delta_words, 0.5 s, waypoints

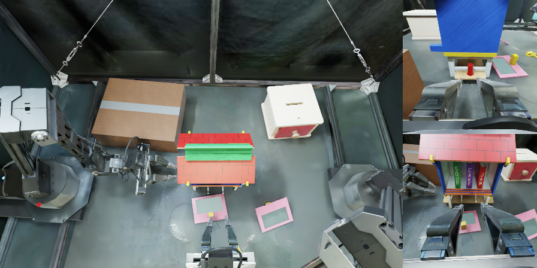R 36 653 61, 0 28 96, 100 -6 2, 27. L -100 748 216, 96 29 0, 0 -2 -100, 22. Camera 792, -1 91 42, 100 1 0

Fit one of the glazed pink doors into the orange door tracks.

R left 5 down 23 near 14 tipnear 33 ccw 7 tipright 1 open 7 L right 0 tipaway 0 open 1
